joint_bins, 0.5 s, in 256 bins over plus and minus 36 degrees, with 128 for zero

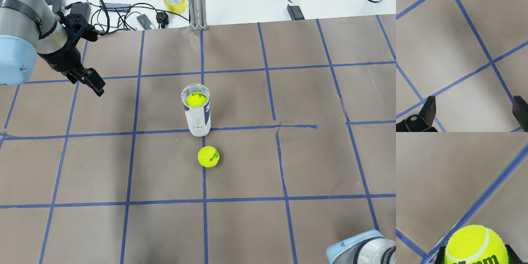R joints 17 -87 135 -139 -89 64, 239 -701 56, 0 -1 -100, -68 73 -1, 66. L joints -84 -103 -92 -74 90 36, 587 299 233, 0 -1 -100, -49 -87 0, 87. Camera 187 -29 799, 41 5 -91, -2 -100 -6

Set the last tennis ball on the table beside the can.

162 138 114 134 127 157 75 128 128 128 128 128 128 255
